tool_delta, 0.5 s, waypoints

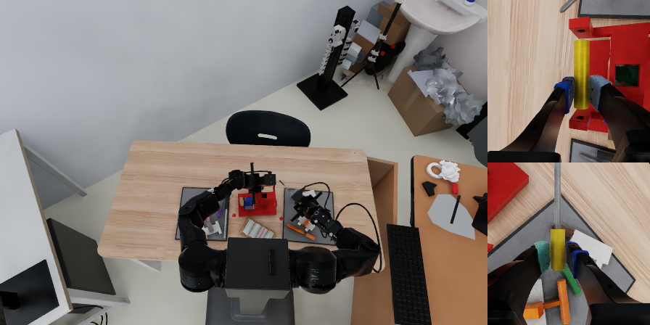R 213 1154 434, -23 73 64, 74 -29 61, 12. L 54 1114 489, 49 84 25, 5 26 -97, 14. Camera 1246, -2 88 47, 100 2 0

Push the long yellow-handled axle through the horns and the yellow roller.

R511548499507521440488 L500500500500500500486
